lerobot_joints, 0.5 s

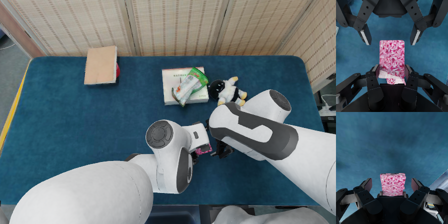R joints 21 -16 -20 -168 32 143 7, 301 -177 108, -9 41 -91, -97 -23 0, 85. L joints -38 2 -18 -154 -53 172 27, 284 -114 104, 7 -34 -94, -98 -22 0, 53. Camera 131 -23 871, 37 -1 -93, -6 -100 -2
{"right_j1.pos": 20.9, "right_j2.pos": -16.2, "right_j3.pos": -20.4, "right_j4.pos": -167.8, "right_j5.pos": 31.7, "right_j6.pos": 142.9, "right_j7.pos": 6.5, "right_grip.pos": 100, "left_j1.pos": -38.1, "left_j2.pos": 2.4, "left_j3.pos": -18.4, "left_j4.pos": -154.0, "left_j5.pos": -52.7, "left_j6.pos": 171.9, "left_j7.pos": 27.1, "left_grip.pos": 63}

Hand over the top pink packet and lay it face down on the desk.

{"right_j1.pos": 22.3, "right_j2.pos": -15.0, "right_j3.pos": -20.3, "right_j4.pos": -167.8, "right_j5.pos": 33.7, "right_j6.pos": 144.1, "right_j7.pos": 5.7, "right_grip.pos": 100, "left_j1.pos": -38.2, "left_j2.pos": 3.0, "left_j3.pos": -18.4, "left_j4.pos": -153.3, "left_j5.pos": -51.2, "left_j6.pos": 171.9, "left_j7.pos": 25.6, "left_grip.pos": 45}
